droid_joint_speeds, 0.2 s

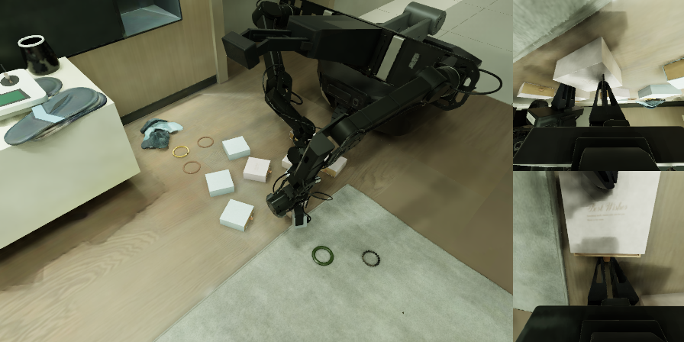R joints 54 162 -133 -33 -46 -2, 229 139 17, 33 14 -93, 2 -99 -14, 10. L joints -17 114 -99 14 -13 -68, 317 146 49, -24 -45 -86, 88 -47 0, 0. Camera 862 617 948, -45 -52 -73, -76 65 0

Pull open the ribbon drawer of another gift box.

[0.05, 0.01, 0.71, -0.73, -0.06, -0.01, 0.96, 0.00, 0.01, -0.04, 0.03, 0.00, 0.00, 1.00]
